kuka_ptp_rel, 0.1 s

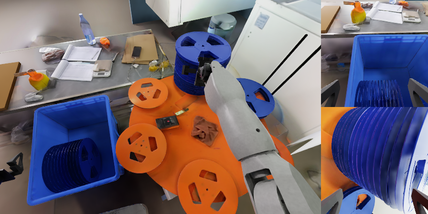R joints -12 -66 9 83 23 -19 41, 659 -670 297, 71 -25 -66, 61 -25 75, 89. L joints -30 3 3 -126 5 26 0, 449 250 184, 94 1 -35, 2 -100 0, 89. Torso joints -485. Base. Camera 149 -329 812, 55 -14 -83, -22 -97 1

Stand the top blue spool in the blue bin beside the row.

R: PTP_REL {A1 -2.83, A2 0.58, A3 1.61, A4 -1.90, A5 1.03, A6 1.00, A7 1.46}
